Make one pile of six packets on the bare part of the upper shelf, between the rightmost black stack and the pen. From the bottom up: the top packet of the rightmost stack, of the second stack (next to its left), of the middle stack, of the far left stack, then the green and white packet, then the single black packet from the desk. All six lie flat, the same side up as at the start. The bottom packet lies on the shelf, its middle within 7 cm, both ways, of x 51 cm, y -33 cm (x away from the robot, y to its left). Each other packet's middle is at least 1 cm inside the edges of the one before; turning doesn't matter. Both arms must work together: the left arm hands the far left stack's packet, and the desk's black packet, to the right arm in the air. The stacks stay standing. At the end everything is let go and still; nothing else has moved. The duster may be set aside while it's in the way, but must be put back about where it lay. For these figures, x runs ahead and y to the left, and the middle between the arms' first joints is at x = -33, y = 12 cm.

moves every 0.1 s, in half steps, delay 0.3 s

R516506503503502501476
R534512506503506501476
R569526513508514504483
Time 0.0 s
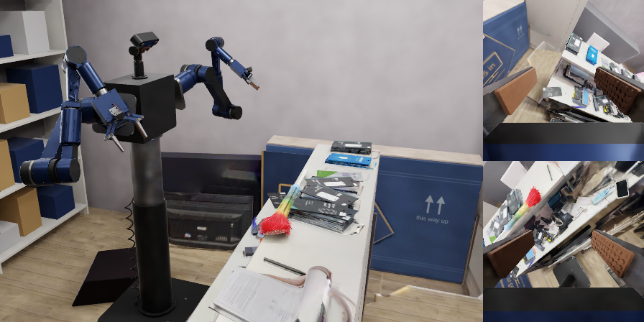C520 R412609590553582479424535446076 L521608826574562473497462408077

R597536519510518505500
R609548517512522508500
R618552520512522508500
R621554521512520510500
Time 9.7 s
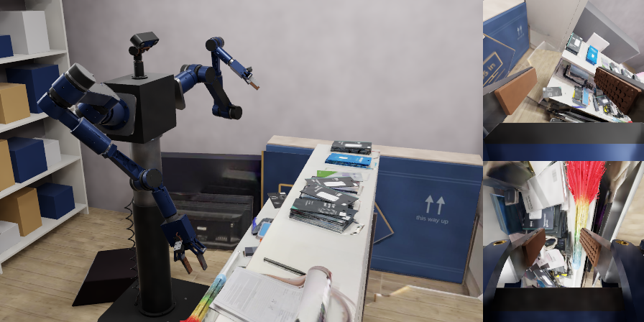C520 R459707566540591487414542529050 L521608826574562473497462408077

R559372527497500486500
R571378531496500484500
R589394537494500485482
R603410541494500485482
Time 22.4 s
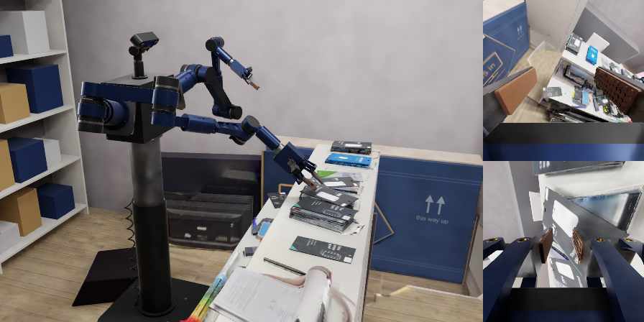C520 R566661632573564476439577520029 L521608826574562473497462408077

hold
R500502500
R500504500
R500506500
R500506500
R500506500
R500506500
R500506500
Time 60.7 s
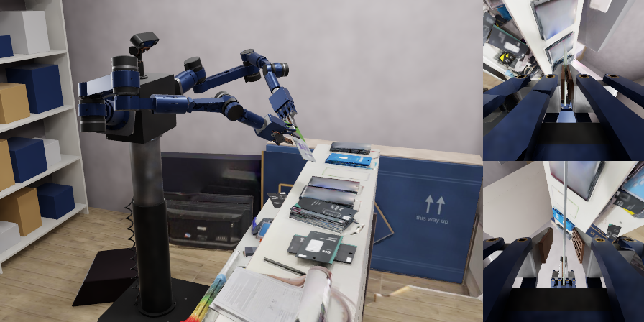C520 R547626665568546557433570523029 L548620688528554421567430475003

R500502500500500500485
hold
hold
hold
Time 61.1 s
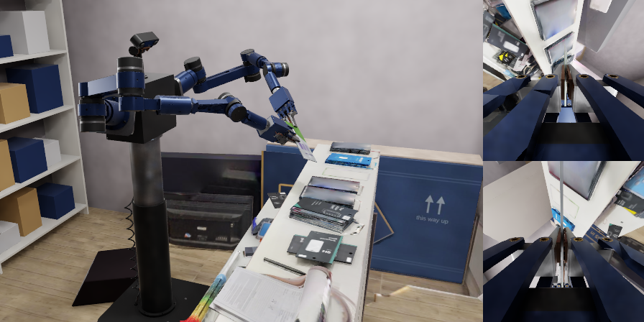C520 R549628667568547557432570524003 L548620688528554421567430476003

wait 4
L499498503500500500524
L499498503500500500524
L495488515500500500517
L490480529
R500500483498504501500 L490488564500496506500
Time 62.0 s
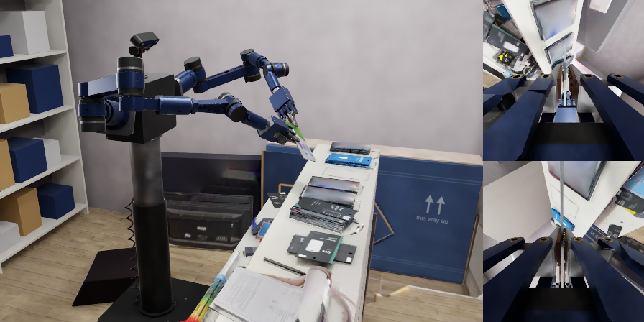C520 R549628667568547557432570524003 L549620688528554421567430476016

R500504466496506501500 L490498593499492513500
R501508427490512502500 L501532611498484522500
R501510393485518501500 L508564619499478530500
R501512371484520502500 L511576622498478535500
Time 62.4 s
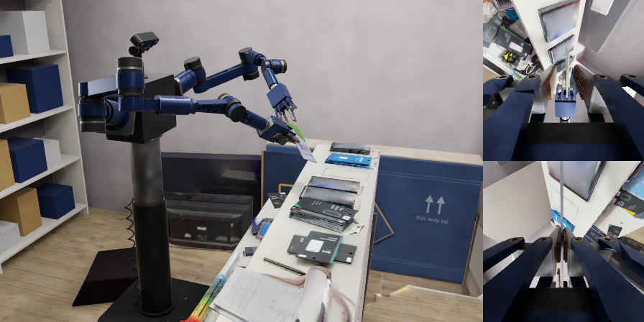C520 R549628666568547555432570524003 L546617698528555421570432477025

R501514361482522503500 L511576622498478535500
R501514359482524503500 L511580622498476535500
R499514360482524503500 L511580622498476535500
R501514359482524503500 L511584620497474537500
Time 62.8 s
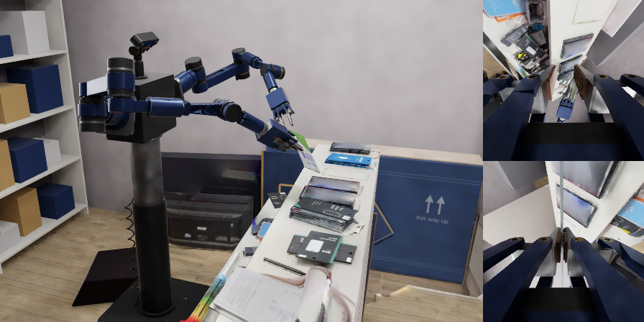C520 R550630643574553541435571525002 L546630722525560424586450489025

R501514359482524503500 L512588617497472537500
R499516361482522503500 L508592614495470538500
R499514361481524505500 L506594613496470540500
R499514361481524505500 L505598611495468543519
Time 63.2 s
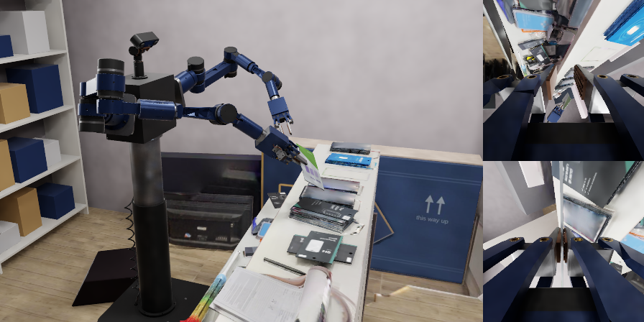C520 R550633617578558522437573527002 L548645744522564426596471503025

R500514363482522503500 L508598606492464541519
R499516360482524503500 L504602603493462543513
R499516361482524503500 L502602597493462545500
R498516364482522504500 L504600590493460543500
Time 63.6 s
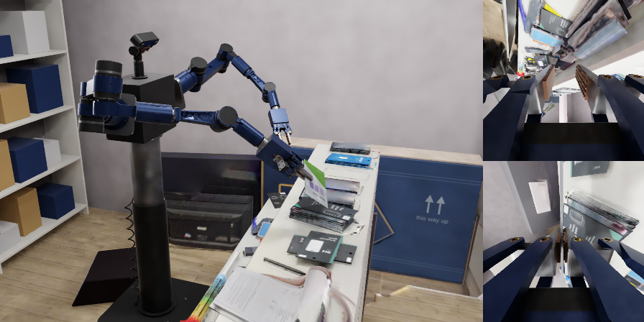C520 R550636584578562497440576527002 L549666769519567428596503528037

R498518364482522504500 L501598583493460543500
R499550400488518502500 L498596582493462543500
R500582436492512501500 L500594581492462541500
R497584474496504501500 L502594580490462542500
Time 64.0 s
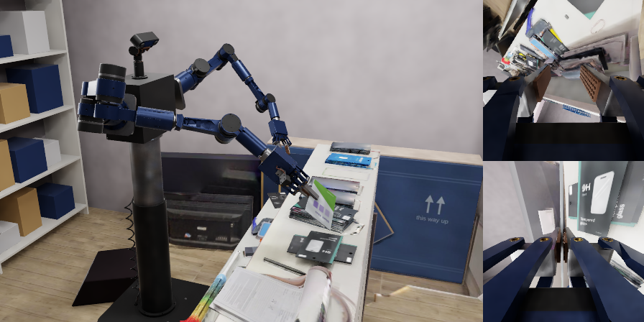C520 R550639553574562475444578527003 L551686789518568429578534553044

R494572496 L500596581490460542500
R489554504 L500598581492462541500
R485542506 L499598584492462541500
R485534506 L502602585492462541500
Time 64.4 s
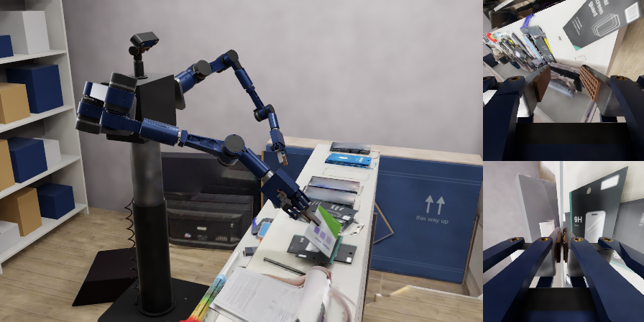C520 R549654541571561466445579527002 L552705806517569429545558568044

R487532505 L499606584492462541500
R489530504 L503608548495472532500
R491530503 L503606509495482521500
R496516500501500502517 L502574482497492510500
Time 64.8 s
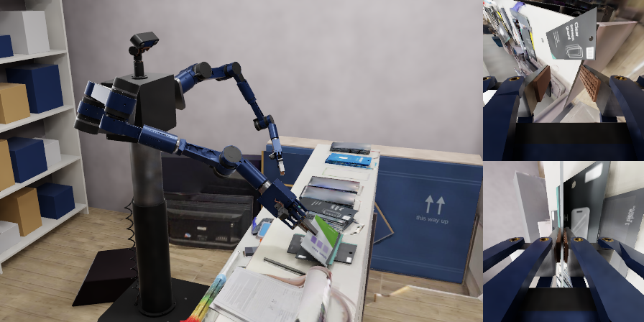C520 R547661542572561466445579526003 L553726824516569430504571571044

R499502498501500502515 L501548474
R502498499500500500510 L502520482
L500504496
L500500500
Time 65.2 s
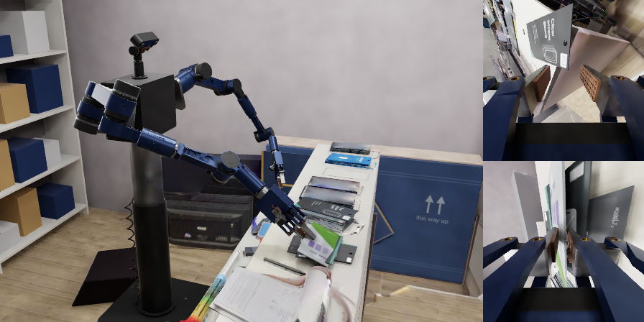C520 R546666543571562467444579527015 L553744826515569430486572568044

hold
R489496504
R476492511
R465470520 L498512488
R456450525 L495526476
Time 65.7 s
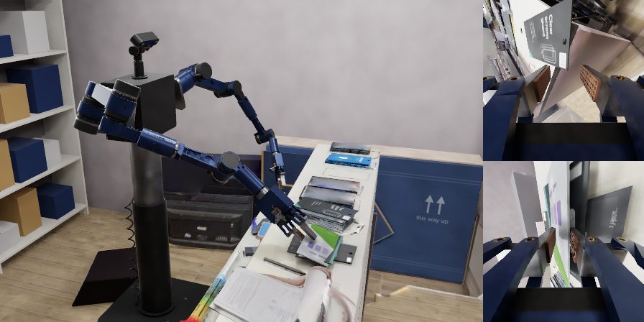C520 R546666543571562467444579527020 L554745825515569430486572568044

R455430529 L496528461
R457416529 L499526451
R472434521 L502516454
R483458513 L505506462
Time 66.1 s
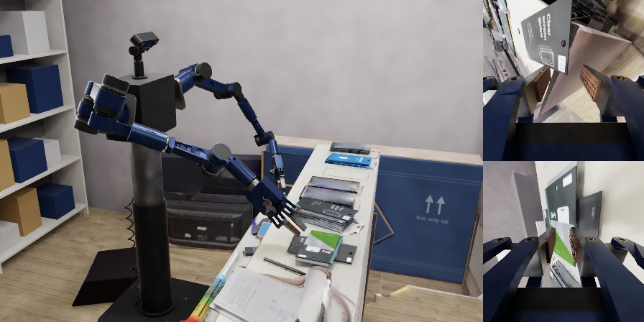C520 R538660548571562467444578527020 L553748822515570430486572568044

R491482505 L502502489500500500460
R498494501 L498502511500500500460
L498502511500500500469
L499500503500500500483
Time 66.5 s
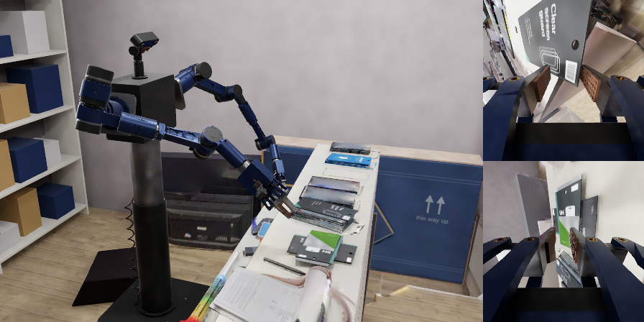C520 R532648552571562467444578527020 L554751814515570430486572568038

L500500500500500500483
L501500502500500500483
R500500500500500500510 L500484500
R500500500500500500510 L499466498
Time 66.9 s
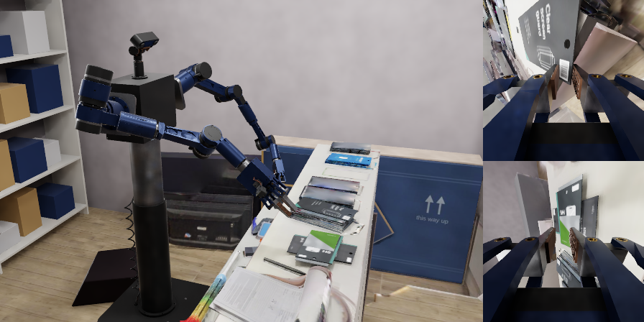C520 R532648552571562467444579527020 L554751815515569429486572568018

R500500500500500500507 L502436495
L504412494500500500485
L507392491500500500487
L505382485500500500490
L507370489501500497493
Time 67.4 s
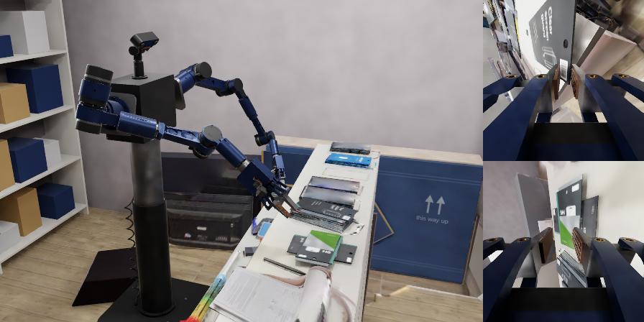C520 R532648552571562467444579527029 L553742814515569429485572568013

L505362496
L493366477
L483370453499500498500
R500496517502498499500 L474376435
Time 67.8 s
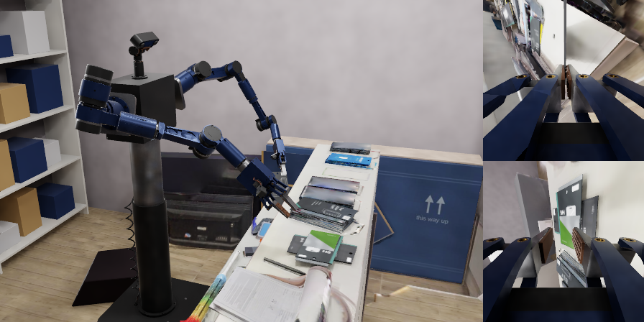C520 R532648552571562467444579527029 L553717811515569430485572568002

R502492533504496499500 L472382431497502499499
R500482568508490499500 L471382428
R498474599510486498500 L473382427
R500468620512484498500 L474386420497500497499
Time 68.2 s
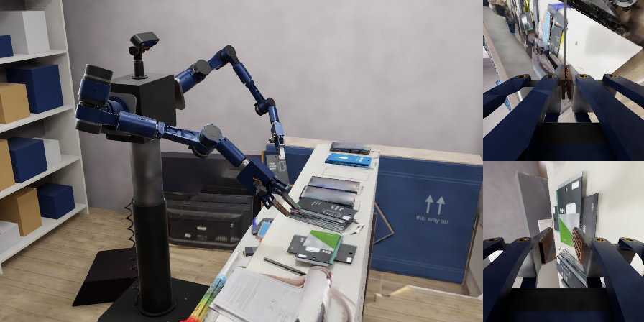C520 R532647555572562468444578527029 L549691800515569429485572568002

R501466630514482497500 L478390412494498500499
R500464632514480497500 L483398404493496505499
R498464633515480499500 L489402397491496505499
R500464632516482498500 L494410387489494506499
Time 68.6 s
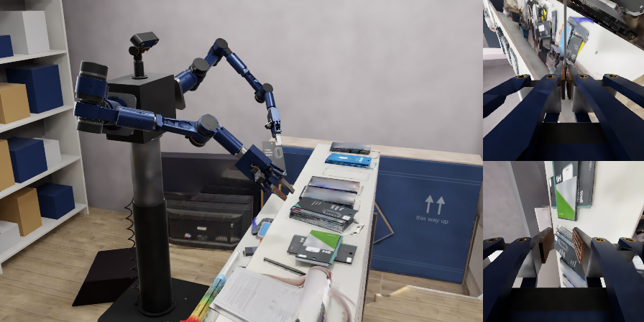C520 R532642576575563481442577527029 L542667784514568428484573566002

R500464632516482496500 L498420379489490511499
R499466635514480497500 L504432373486488514499
R499466635514480497500 L507440369485488516499
R499464635514480497500 L512450367485486518499
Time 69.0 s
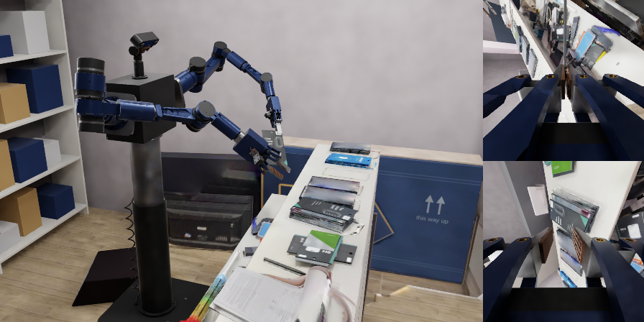C520 R531635603577563498439575528029 L541648762515564425474576560002

R499466635515480499500 L517456361484484519499
R499466635515480499500 L517462361482484522499
R499466635514480497500 L517466363482484522499
R498468627514482497500 L516468370486484520499
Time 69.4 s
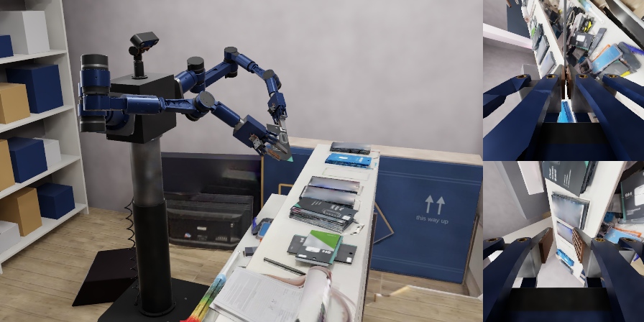C520 R531628632577561516437573527029 L544637735516558420456577547002

R499472618512484498500 L512468378485486518499
R498480582508490499500 L508476414489492511499
R498488552504492500500 L504488447495494508499
R500494523 L502494476
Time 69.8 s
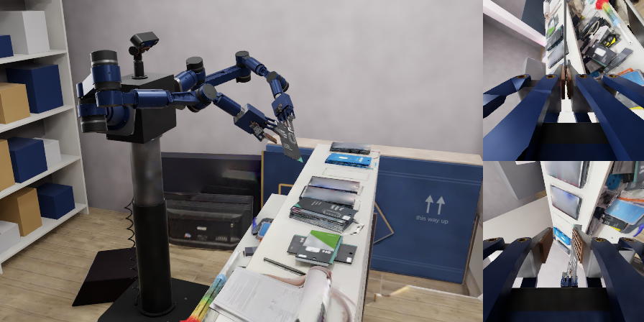C520 R531621659575557533434571525029 L548630708518551416438573530002

R500498506 L499498492
hold
hold
hold
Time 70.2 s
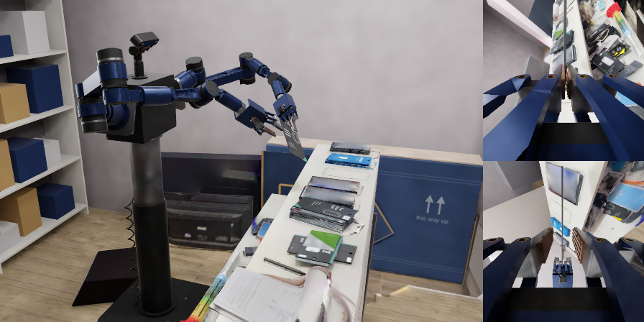C520 R531619668573556538433570525029 L549627698519548415433570525002

hold
R508506505
R516512509
R527524515
R537532520
R531528520
R521522516
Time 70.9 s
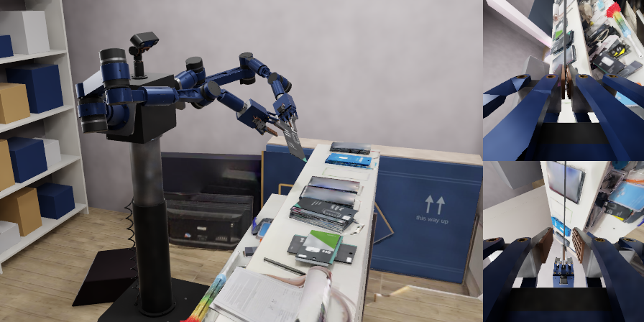C520 R533619670574556538434571524029 L549627698519548415433570525002

R511510507502500499471
R503504503502500499471
R500502500500500500482
hold
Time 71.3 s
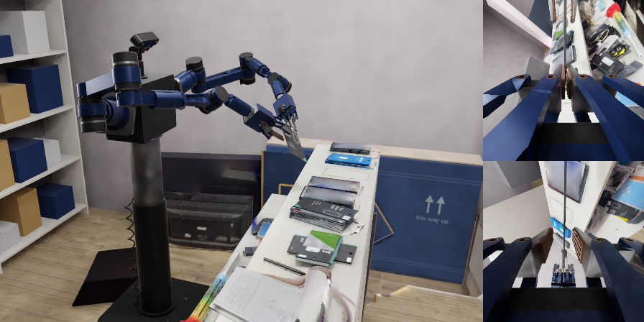C520 R539625673574556538434571525023 L549627698519548415433570525002

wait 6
R500500500500500500507 L499500503500500500525
L500498504500500500525
L496490518500500500520
L492482531
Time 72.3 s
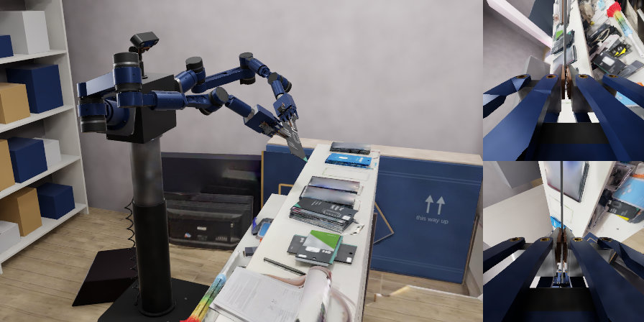C520 R539625674574555539434571525002 L550627698520548415433571524004

R500502483498502501500 L488476566
R502504465496504500500 L483472596
R506510425492508501500 L477482622
R509514392490512502500 L474494636
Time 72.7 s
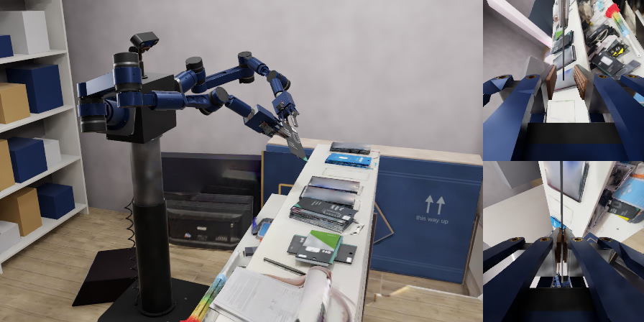C520 R539625673574555539434571525002 L548624703519548415434570525026

R508516373490516502500 L473500640
R510518362487516500500 L473500640
R510518360485516501500 L475500633
R510518360487516500500 L479500627
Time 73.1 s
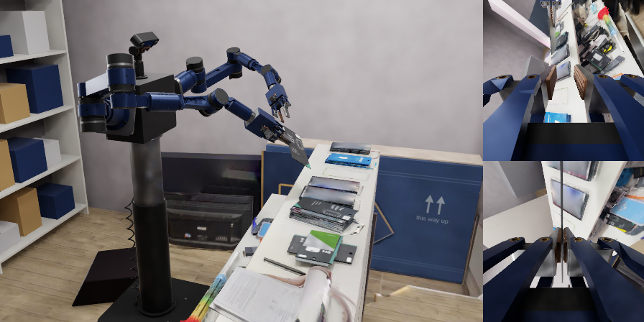C520 R541627656576558530435572525002 L542621728519548414434571525026

R510518360487516500500 L487500590
R509520358486516503500 L493500556
R508518360486516503500 L496500525
R508518360487516500500 L501500508
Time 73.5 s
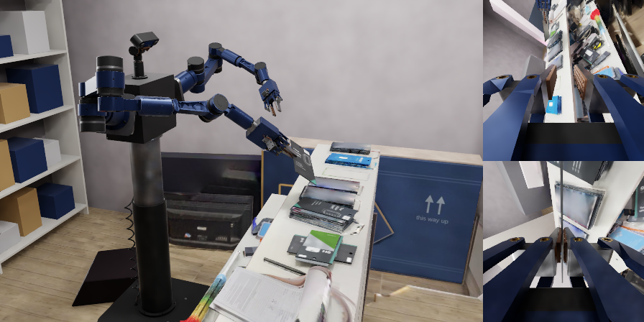C520 R542631631578560518437574525002 L536621752519548414434571525026

R510518360487516500500
R510520360486516503500
R508520362486516503500
R508518362487516500500
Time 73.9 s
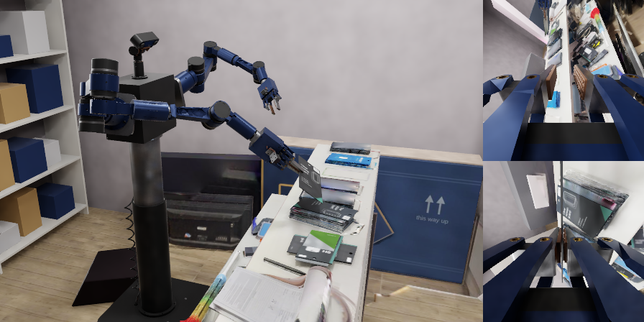C520 R545635598578563500439576524002 L535621759520548415434571524026

R507520363487514500500
R507520363486514503500
R508540378488514502500
R508556395490512502500
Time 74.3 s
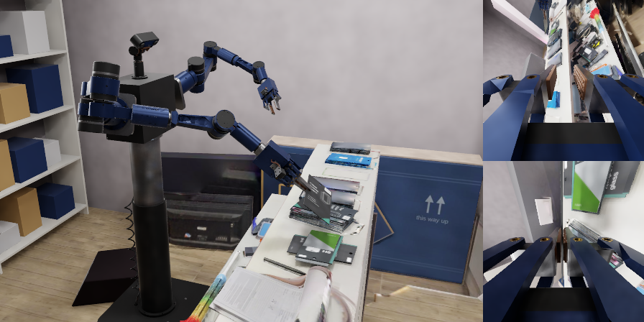C520 R547638568577562485441578523002 L535621759520548415434571524026

R502576444494506502500
R500584487
R491570505
R484548504
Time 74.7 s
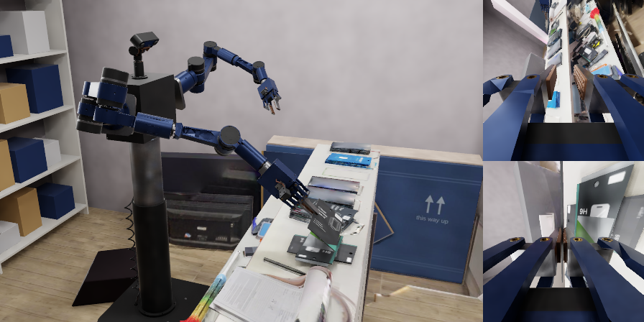C520 R548647543574561473443579522002 L535621759520548415434571524026

R485536506
R485536506
R488534502
R490530502500500500507
